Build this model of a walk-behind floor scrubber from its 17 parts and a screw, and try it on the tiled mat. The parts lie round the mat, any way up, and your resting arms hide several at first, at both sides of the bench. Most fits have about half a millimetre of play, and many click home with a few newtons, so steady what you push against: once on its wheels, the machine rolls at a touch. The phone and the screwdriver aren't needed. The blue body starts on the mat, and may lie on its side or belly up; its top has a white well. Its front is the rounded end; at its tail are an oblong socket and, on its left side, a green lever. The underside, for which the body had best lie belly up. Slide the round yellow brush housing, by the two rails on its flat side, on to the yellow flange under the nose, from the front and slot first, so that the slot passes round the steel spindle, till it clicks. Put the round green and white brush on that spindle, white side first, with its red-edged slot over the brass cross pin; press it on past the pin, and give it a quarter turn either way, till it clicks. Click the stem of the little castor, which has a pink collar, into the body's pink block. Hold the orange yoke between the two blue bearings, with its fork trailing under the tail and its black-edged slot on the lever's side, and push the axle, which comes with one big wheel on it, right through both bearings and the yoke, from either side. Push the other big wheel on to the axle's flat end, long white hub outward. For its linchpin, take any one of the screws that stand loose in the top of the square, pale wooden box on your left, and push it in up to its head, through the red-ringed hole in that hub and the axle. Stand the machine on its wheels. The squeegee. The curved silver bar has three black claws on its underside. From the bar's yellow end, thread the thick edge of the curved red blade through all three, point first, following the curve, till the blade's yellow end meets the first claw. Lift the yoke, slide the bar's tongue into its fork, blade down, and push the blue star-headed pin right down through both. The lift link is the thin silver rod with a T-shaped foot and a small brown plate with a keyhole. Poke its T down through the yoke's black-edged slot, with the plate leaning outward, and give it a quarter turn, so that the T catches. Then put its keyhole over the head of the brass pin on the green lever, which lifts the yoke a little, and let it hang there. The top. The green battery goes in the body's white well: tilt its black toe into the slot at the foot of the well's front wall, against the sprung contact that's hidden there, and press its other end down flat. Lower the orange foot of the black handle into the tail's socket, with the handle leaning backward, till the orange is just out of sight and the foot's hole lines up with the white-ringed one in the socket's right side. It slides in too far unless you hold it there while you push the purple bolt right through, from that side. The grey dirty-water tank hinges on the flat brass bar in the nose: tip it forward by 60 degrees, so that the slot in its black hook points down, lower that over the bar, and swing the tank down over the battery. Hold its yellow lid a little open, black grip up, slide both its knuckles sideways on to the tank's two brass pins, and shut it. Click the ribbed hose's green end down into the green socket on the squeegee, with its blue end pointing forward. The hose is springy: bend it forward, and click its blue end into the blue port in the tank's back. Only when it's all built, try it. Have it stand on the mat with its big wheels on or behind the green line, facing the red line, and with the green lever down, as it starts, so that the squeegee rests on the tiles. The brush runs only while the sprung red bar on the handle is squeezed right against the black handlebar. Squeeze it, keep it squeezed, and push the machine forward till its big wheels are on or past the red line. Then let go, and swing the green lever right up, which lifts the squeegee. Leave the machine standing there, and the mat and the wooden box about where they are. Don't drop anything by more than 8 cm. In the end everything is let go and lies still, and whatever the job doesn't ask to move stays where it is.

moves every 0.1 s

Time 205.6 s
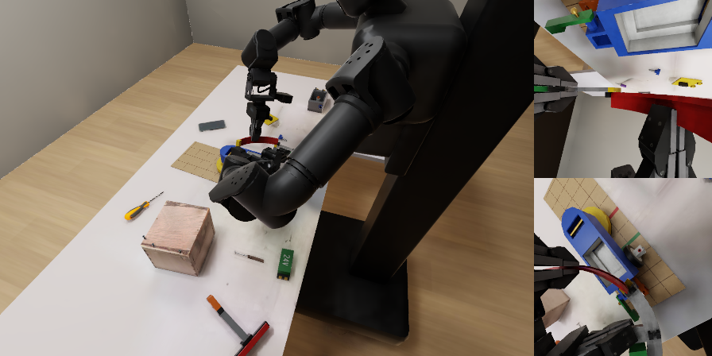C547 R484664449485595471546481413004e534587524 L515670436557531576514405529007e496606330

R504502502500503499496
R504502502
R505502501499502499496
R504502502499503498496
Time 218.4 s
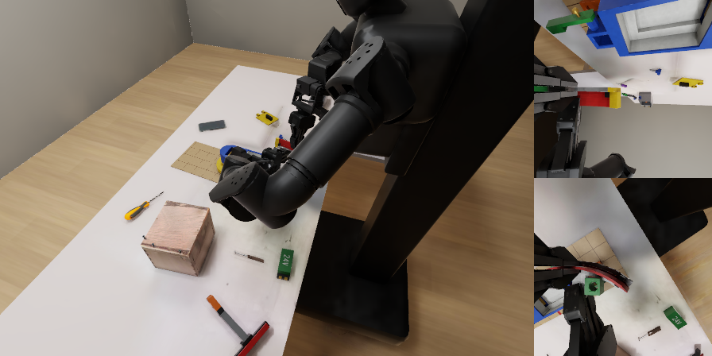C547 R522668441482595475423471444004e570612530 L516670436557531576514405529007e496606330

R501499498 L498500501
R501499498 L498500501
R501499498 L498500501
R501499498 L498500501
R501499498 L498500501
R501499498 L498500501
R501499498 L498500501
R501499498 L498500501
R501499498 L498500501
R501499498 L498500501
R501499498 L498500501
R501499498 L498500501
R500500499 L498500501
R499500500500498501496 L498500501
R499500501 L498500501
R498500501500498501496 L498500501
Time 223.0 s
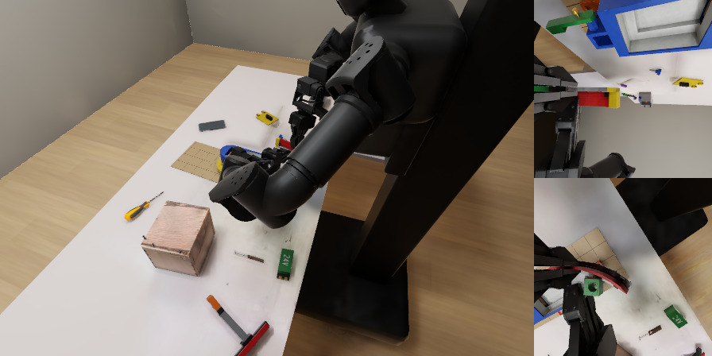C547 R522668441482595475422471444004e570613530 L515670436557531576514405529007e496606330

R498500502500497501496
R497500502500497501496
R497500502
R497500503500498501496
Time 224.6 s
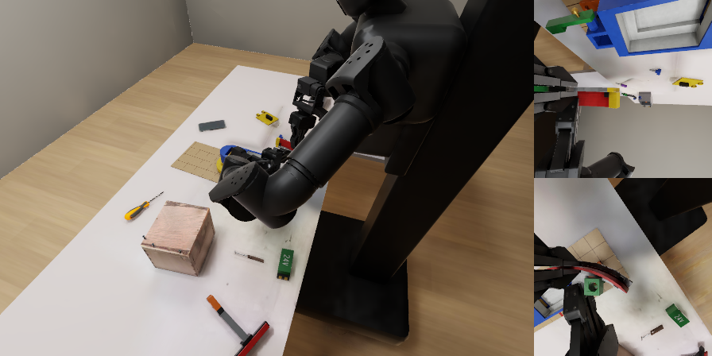C547 R522668441482595476420471447004e570614529 L515670436557531576514405529007e496606330

R502499497
R502499497
R502499497
R502499497
R502499497
R502499497
R502499497
R502499497
R502499497
R502499497
R502499497
R502499497
R501499498
R501500499
R500500499
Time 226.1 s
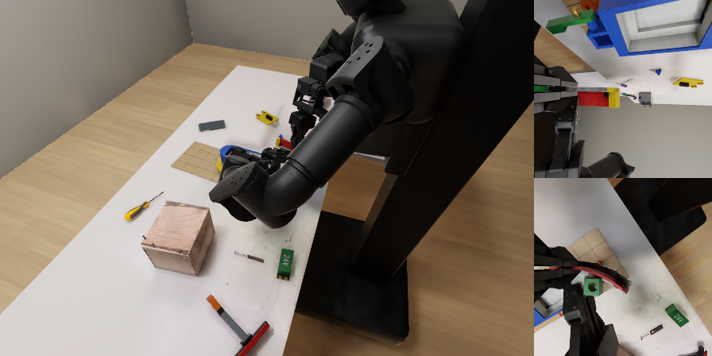C547 R522668441482595476420471447004e570614529 L515670436558531576514405529007e496606330

R500500500
R500500500499500500514
R500500500499500500510
R499499501500500500507
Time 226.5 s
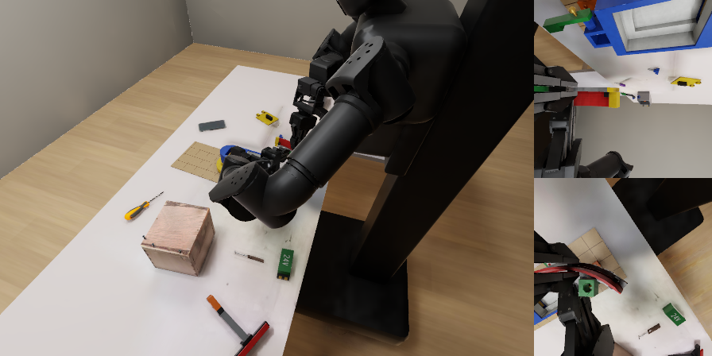C547 R523668440482595474421471447013e570613529 L515670437557531576514405529007e496606330

R498500503 L501501498
R498500503 L501501498
R497499503 L501501499
R499492505 L501501499
R500485506 L501501498
R501475509 L501501498
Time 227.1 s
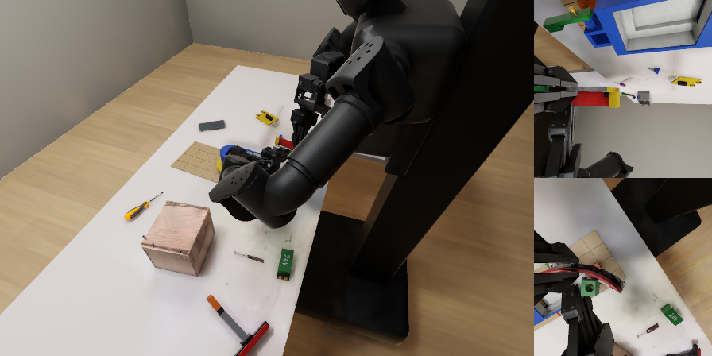C547 R524664441483595474421472446013e571612530 L515669437557531576514405528007e496606330

R502468511 L501502499
R500474509 L501502498
R493480509501494506531 L500500498502503507494
R489482511502487510531 L500499498505506515494
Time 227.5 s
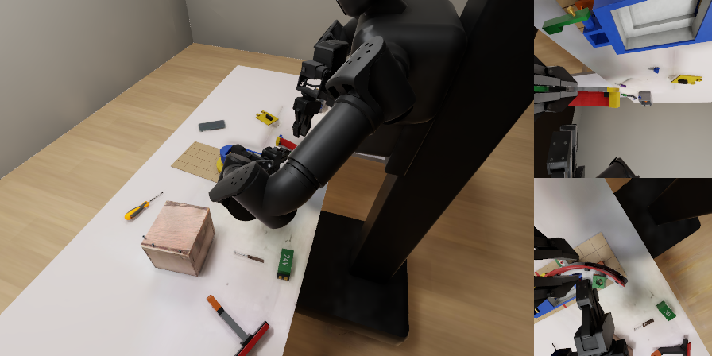C547 R525654444481594473426468441031e572607534 L515670437557533575521406526007e496605329

R486481514503485511520 L499496499507507517494
R486480515503485511505 L500496499507507516494
R484479515503485512500 L499497499506507517494
R485480515503486511500e510477512 L499497499506507517494
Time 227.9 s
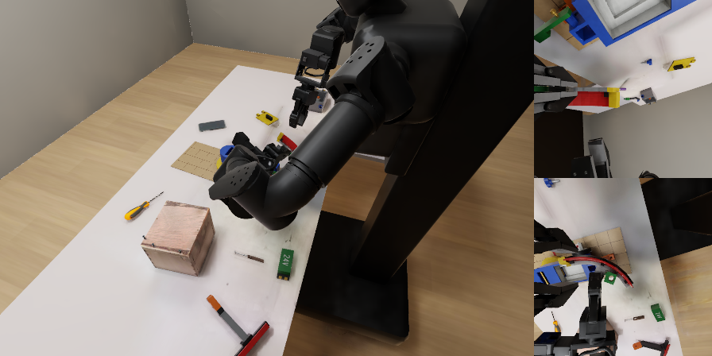C547 R521647448474592470448461424043e574595541 L515668437555540573547412513007e496603327

R485480514503486511500e510479510 L499496499507507517494
R485481514503486511500 L499497499506506517494
R484481515503485511500 L500497499506507516494
R484481516503485511500 L500497498506508516494
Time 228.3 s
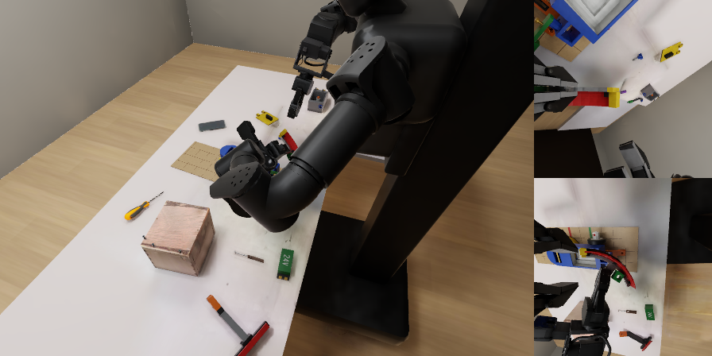C547 R518639451469588465474457414043e577587544 L514666437552546572567426498007e496601324

R483481516503486512500 L500497498506508516494
R484481515503486512500 L500497498505509516494e503499495
R485480515503486511500 L500498498505509516494e503500496
R485480515503486511500 L500497499505509515494
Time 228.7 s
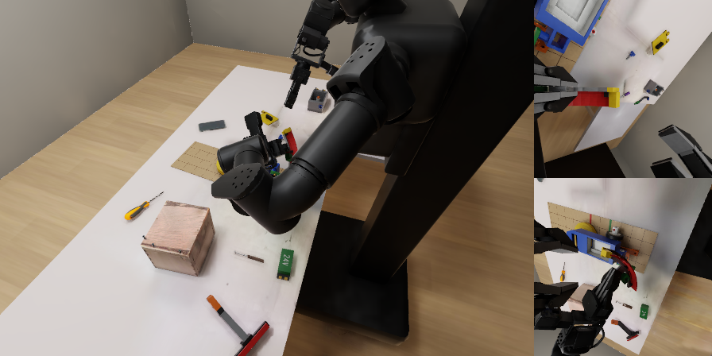C547 R514632455465584459502457410043e579580546 L514665436550552569582445483007e497600323

R488487511502493507500 L500498499505509515494
R492495507502500503500 L499497499505510516494
R496499504 L500498498505510516494
R497499503 L499497499505509516494
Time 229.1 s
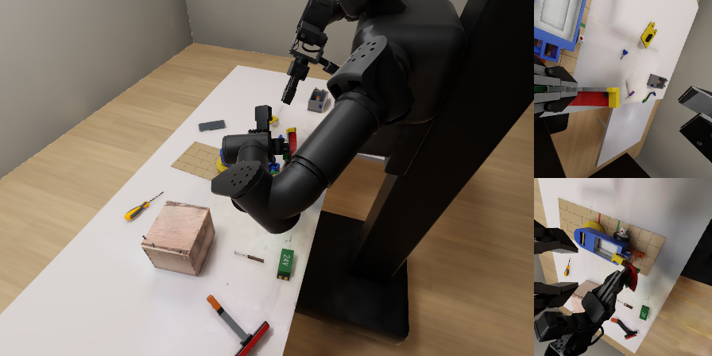C547 R512630457464584459507459409043e579578547 L514663436547558567588468466007e496598322

R497498502 L500498498505510515494
R497498502 L500497499505510515494
R497499502 L499498499504511515494
R497499502 L499497498504512515494
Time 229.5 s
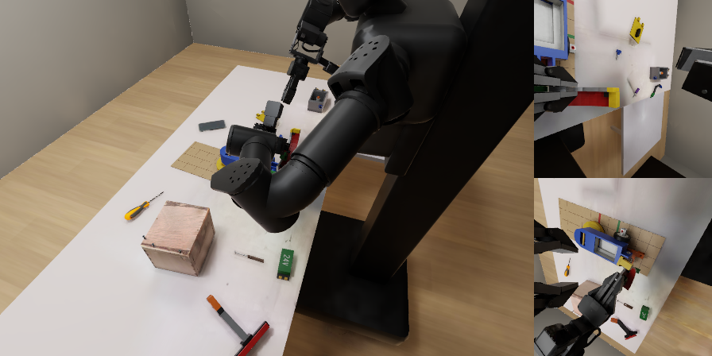C547 R512630457464584459507459409043e579578547 L513662436544564564586490450007e496596322

R497499502 L499497499504511514494
R497499502 L500498499504511514494
R497499502 L499498499504512515494
R498499502 L499497499503512514494
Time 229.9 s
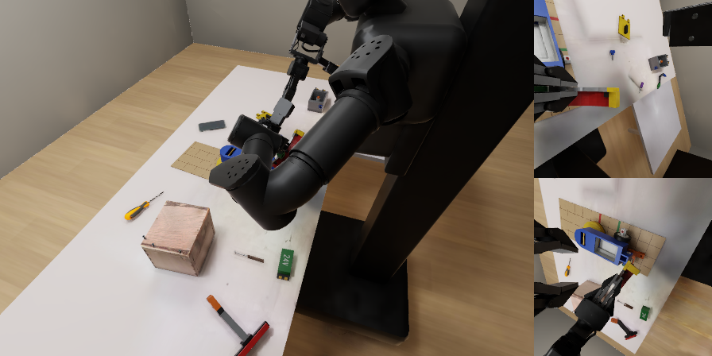C547 R512630457463584459507459409043e579578547 L513661436540569560576511436007e495595322

R498499502 L499497499503512514494e501501499
R499499501 L499497500504512515494e501501499
R499499501 L500497500504512514494
L500498499503513513494
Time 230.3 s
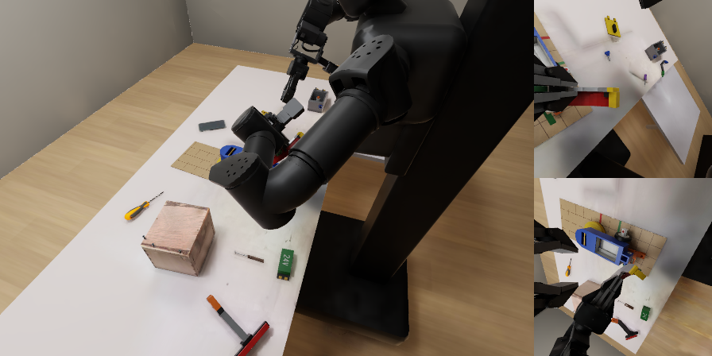C547 R511630457463584459507459409043e579578547 L513659436536574557558529424007e494594322

L499497500503513513494
L498497500503514513494
L498497499503514513494
L497498499502513513494
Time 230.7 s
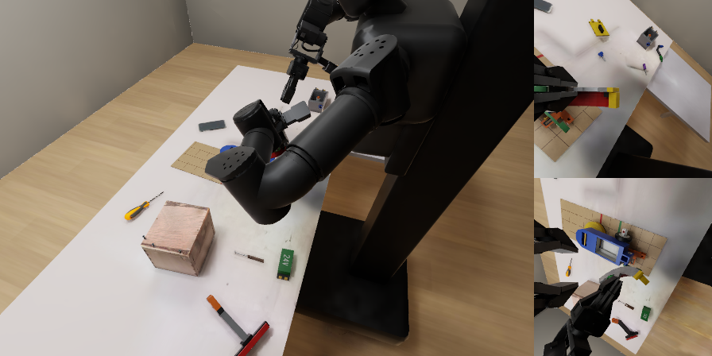C547 R511630457463584460507459409043e579578547 L512658436533578553535542416007e492592324

L498498499502514513494
L499497500503514513494
L498498500502514513494
L498497500502514513494
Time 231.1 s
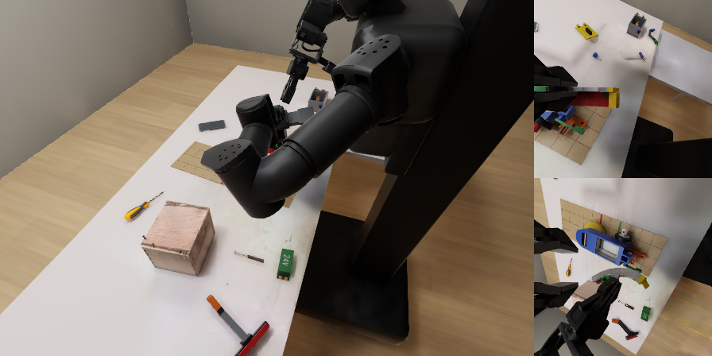C547 R511630457463584460507459409043e580578547 L512656436529582549507549413007e490590326

L497497501502514512494
L498497500501515512494
L497497500501515512494e495499507
L497497500501515511494e495499508
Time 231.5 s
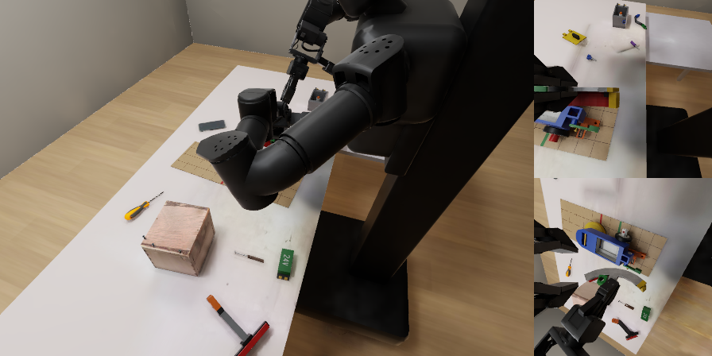C547 R511630457463584460507459409043e580578547 L512655435525586544479549415007e487589329

L497497501501515511494
L497497501501516511494
L497497500501515511494
L496497500501515511494
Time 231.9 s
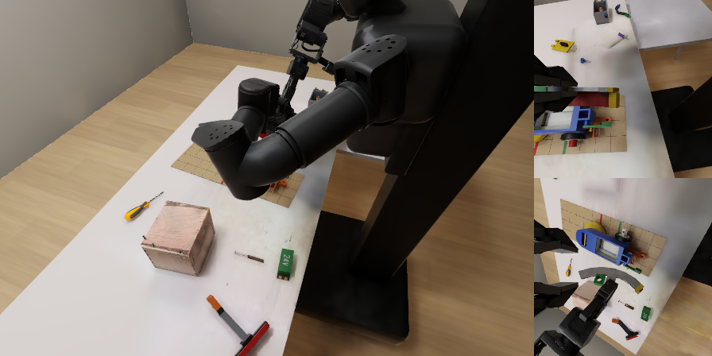C547 R511630457463584460507459409043e580578547 L512653435521589540452545424007e484586334

L497497500500516511494
L497497501500516511494
L497497501500516510494
L497497500500516510494
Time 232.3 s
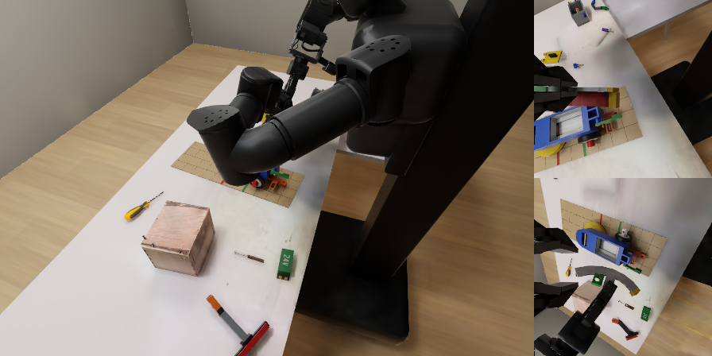C547 R511630457463584460507459409043e580578547 L511651435517592535429536439007e481583340

L496497500499516510494
L497497500499517509494
L496497501499517509494
L497497501499516509494
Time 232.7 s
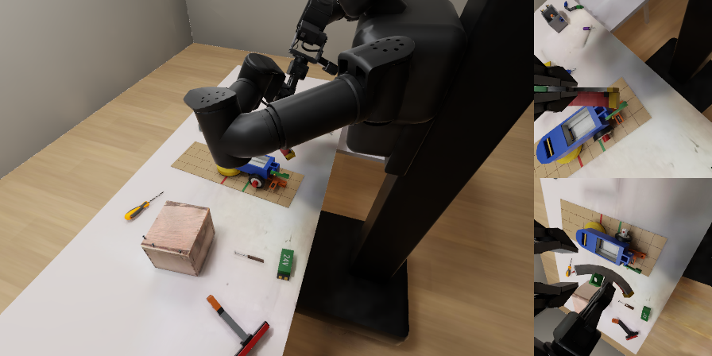C547 R511630457463584460507459409043e580578547 L511650435512595530412524459007e477579347

L497497501499516509494e495495518
L498497501498517509494e495495519
L497496502499517509494
L497496502499517509494
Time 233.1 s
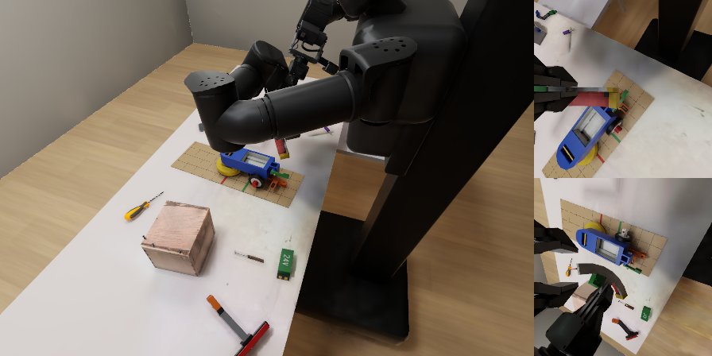C547 R511630457463584460507459409043e580578547 L510649435507597525402511483007e475576354

L498498502499509505494
L498499502
L498501500
hold
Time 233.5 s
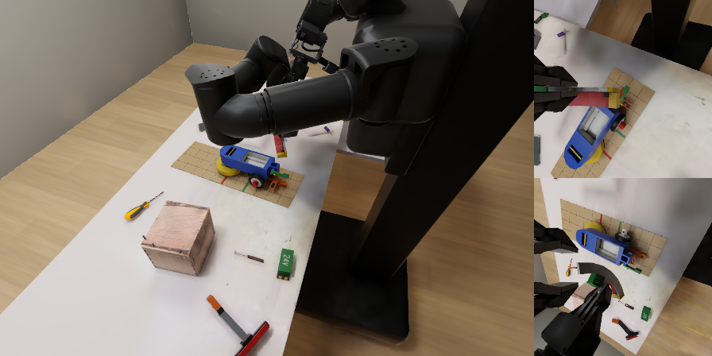C547 R511630457463584460507459409043e579579547 L510648435505597524401508488007e475575357

hold
R496509496500500501500
R493516492501500502500
R496517489
R497514491500499500500
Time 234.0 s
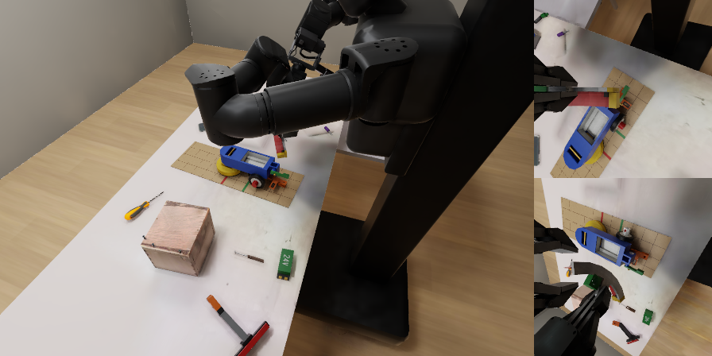C547 R509634455461583461508460409043e576582546 L510648435505597524401508488007e475575357

R496512494
R497510495
R498507496
R498506496
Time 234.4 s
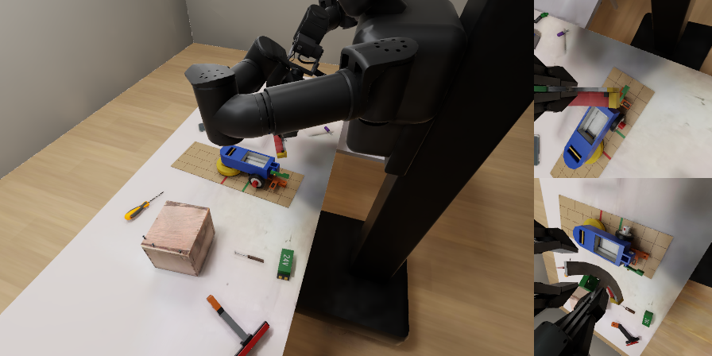C547 R507638453461583461508460409043e574585545 L510648435505597524401508488007e475575357

R497507496
R497508496
R498507496
R499505497
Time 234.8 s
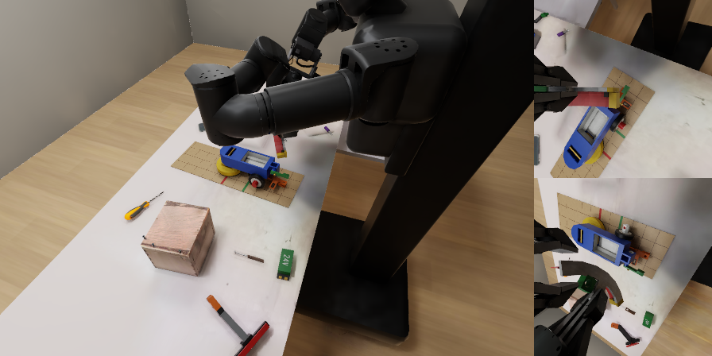C547 R506640452461583461508460409043e573586544 L510648435505597524401508488007e475575357

R500502498
R500501499500500500460
R500501499500500500460
R500501499500500500470
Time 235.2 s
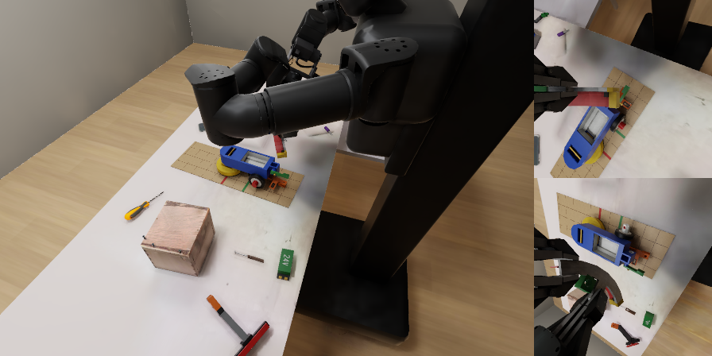C547 R506640452461583461508460409022e572587544 L510648435505597524401508487007e475575357

R500501499500500500479
R501501499500500500479
R501501499500500500479
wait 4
L500500500500500500514
L500500500501500500512
L500500500501500500509
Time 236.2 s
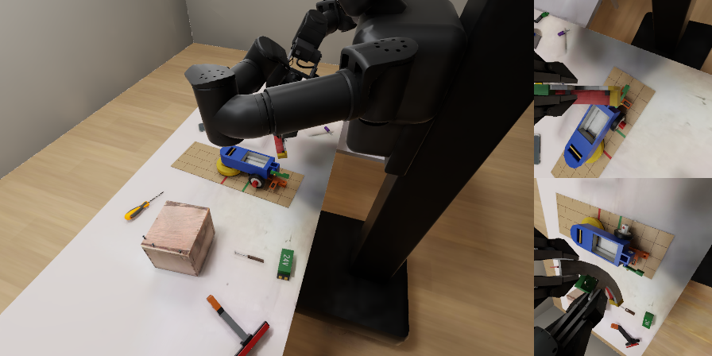C547 R507641452461583461507460408022e572587544 L510648435505597525401508487017e475575356

hold
hold
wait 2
L500491498
L499482496
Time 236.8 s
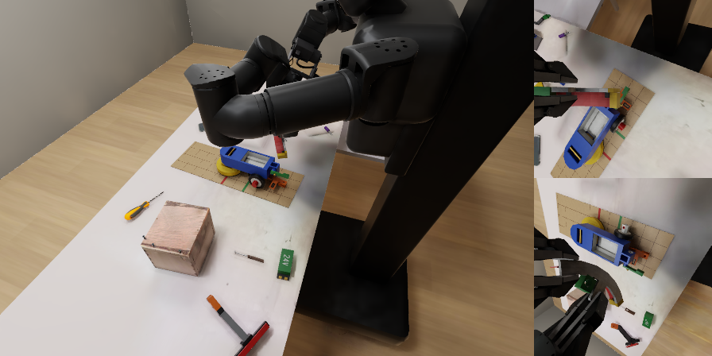C547 R506641452461583461508460409022e572587544 L510646434506597525401509487018e475574355

L497472494
L496467492
L495467492
R504509499497504494490 L491488485502502502514
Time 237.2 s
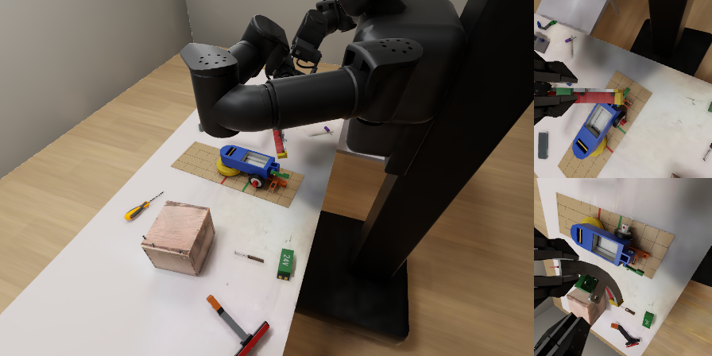C547 R507641452461583460506459409022e572587544 L509635431505597525401509488020e476567350

R509517497495508488490 L488508477504504502514
R513522497494509485490 L490516472504505501510
R513523497493509484490 L491516473505505501500
R512523497493510484490 L491515473505505501500
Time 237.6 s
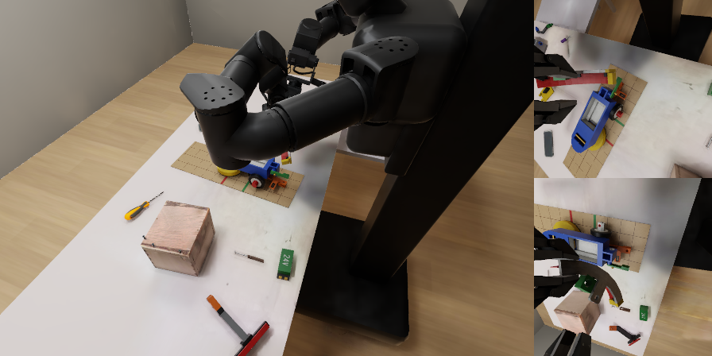C547 R511649450474586456486452414022e573590543 L504641420505595532400506496032e481573335

R512522497493510485490 L492515473505504500500
R514522496493510485490 L491516474505504501500
R514523497493510484490 L491517473504505501500
R513523497493509484490 L493521476505506501500
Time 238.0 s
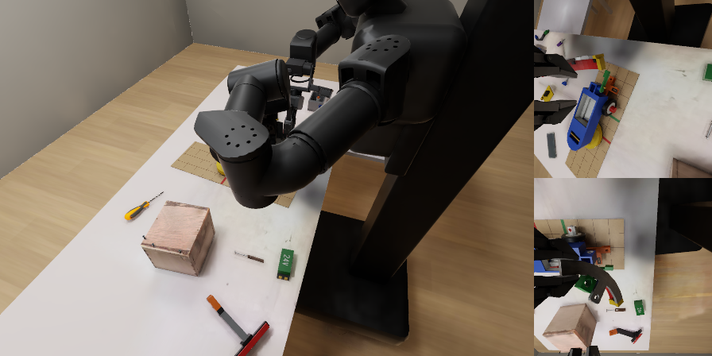C547 R516657449486585450463449423022e575593542 L499648410506592539400504505032e492578319

R512523498493509485490 L494524479506506501500
R513522497493510485490 L499528485507506501500
R514522497494510484490 L501533488507506501500
R513522496494509484490 L503535489506507499500
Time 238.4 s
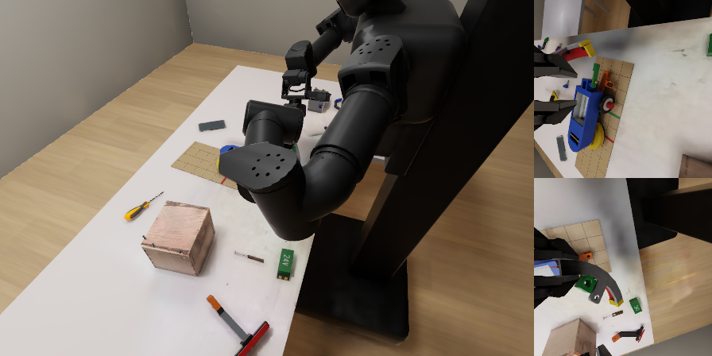C547 R521665447497582443442452434022e576597541 L496659406507587549401499515032e504579307

R513522497493509484490 L502535489506507499500
R513523497493510484490 L500536490506507500500
R513523497494510485490 L500537489506506501500
R514522497493509485490 L499536491506506501500
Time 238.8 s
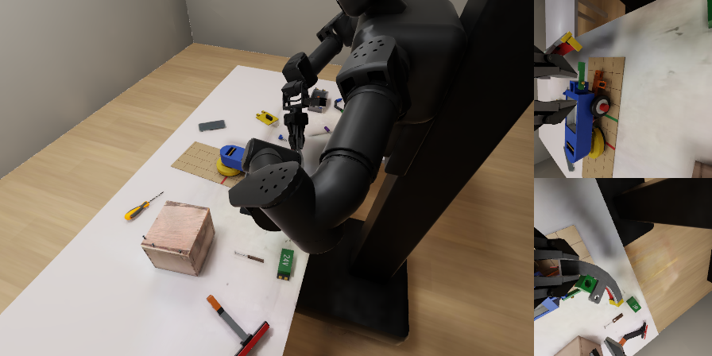C547 R525674445505575434424460449022e577601539 L494672403510581558404494526032e509582304

R514522497493509484490 L500536491506507500500
R513523497494510484490e506515492 L502534500506506500500
R514522496493510484490e507515492 L504534507505505500500
R514521496493509484490 L507529516505505501500
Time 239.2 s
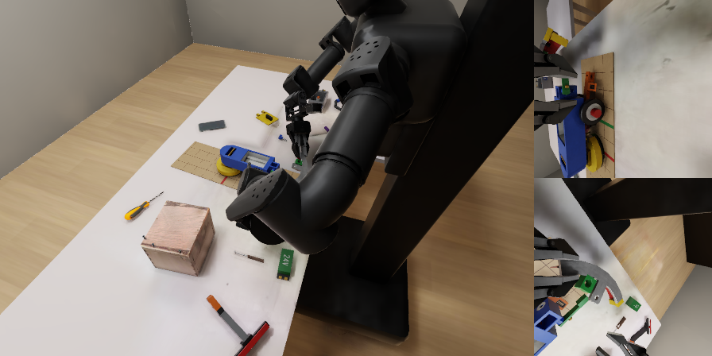C547 R530682444511566425410474464022e579606536 L495685405515575564407489534032e507588307

R513522497493509485490 L508526520503504501500e493526516
R514522496493509485490 L509524522503504500500e494526517
R515522497494509484490 L508523523504503500500
R513524497494509485490 L508524523504503501500
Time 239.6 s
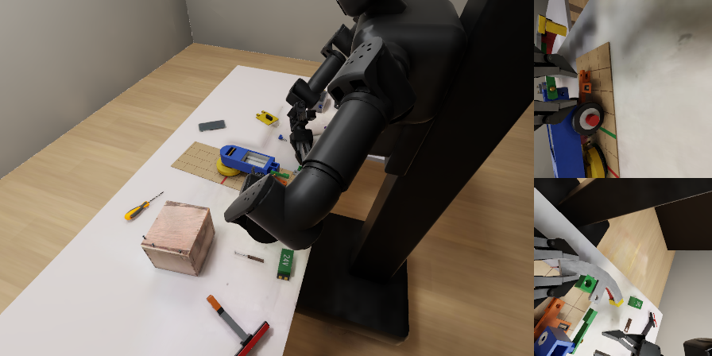C547 R535690442513555418403491478022e580611532 L498694415517572567409486539032e504598314

R512527497494508486490 L509523522504504501500
R509519498497505491490 L506515512
R503517501499502497490 L502506503
R497517502
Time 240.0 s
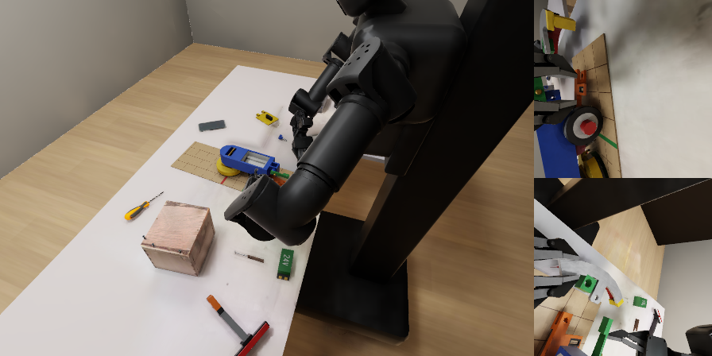C547 R536698442513550414401500485022e579616528 L500699419519570569410484541032e502602319

R497518503500500498490
R499512502
R497508502 Le494497503
R495506503499500499490 Le494496503
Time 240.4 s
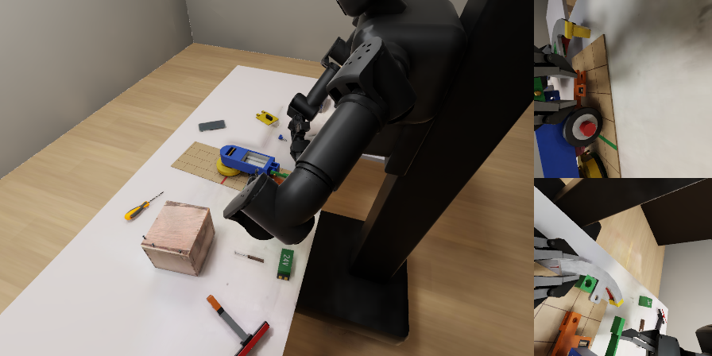C547 R535703443514549414401501484022e577619525 L500699419519570569410485541032e502602319

R494506503
R494505503
R495504503500501499490
R494504503
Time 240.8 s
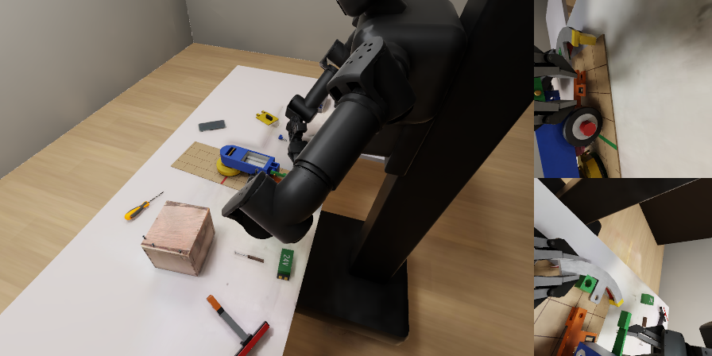C547 R533705444514549414401502485022e575621523 L500699419519570569410484541032e501602319

R495505503499500499490
R497502501
hold
hold
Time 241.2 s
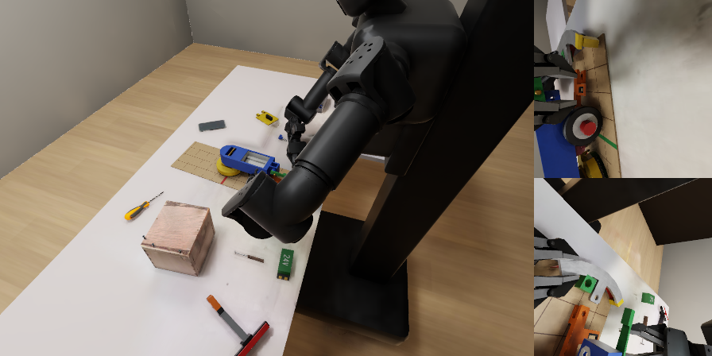C547 R532706444515548414401503485022e574622522 L500699419519570569410484541032e501602320

hold
L501507506
L503512511
L505512511
L503507504
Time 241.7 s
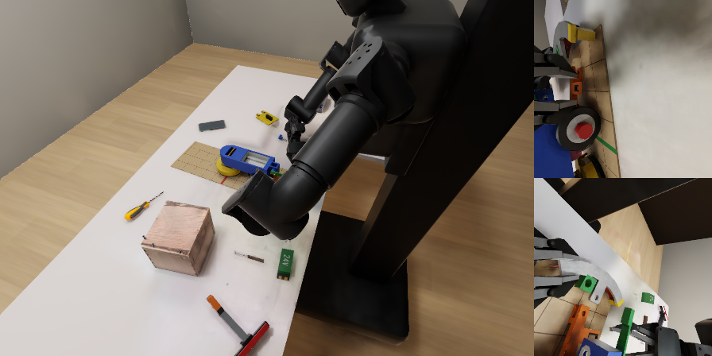C547 R532706444515548414401503485022e574622522 L500702423519570569410484541032e500605323

L503507503
L503508504
L504507505
L502505503e495500507
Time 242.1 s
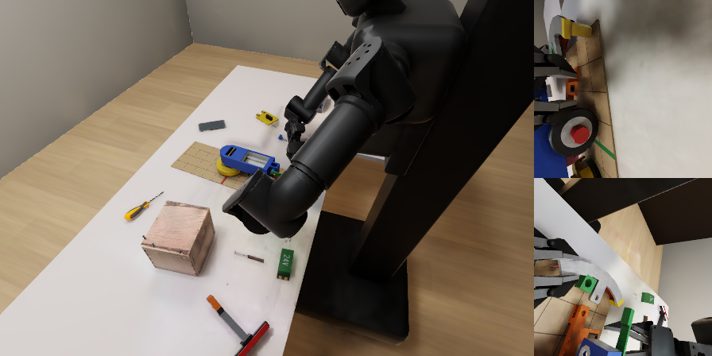C547 R532706444515548414401503485022e574622522 L501705425519570569410484541032e500606325

L502505503e494500507
L501505503
L501505504
L501505504
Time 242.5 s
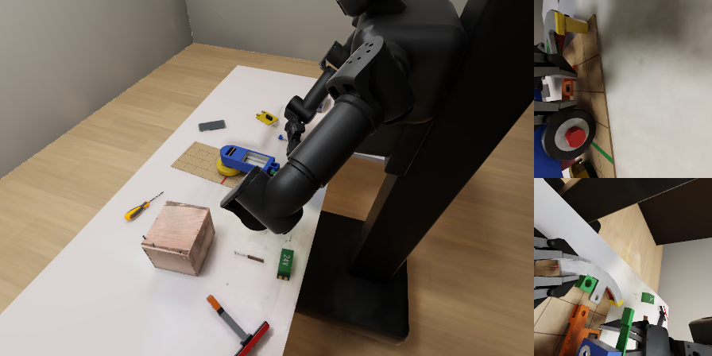C547 R532706444515548414401503485022e574622522 L501706427519570569410484541032e498607328

L502503502
L502501500
L501500499499499500468
L501500499499499500468
